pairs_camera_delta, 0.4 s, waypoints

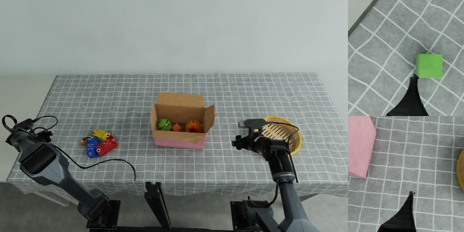R 291 98 838, -1 0 100, 100 -5 1, 60. L -627 128 970, -20 24 95, 82 -49 30, 57. Camera 939, -2 -57 -82

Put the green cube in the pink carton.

R: position x=+0 y=+0 z=+0 grip=+1 | L: position x=-15 y=+16 z=+54 rotation rx=+0.8 ry=+0.3 rz=+1.4 grip=+1
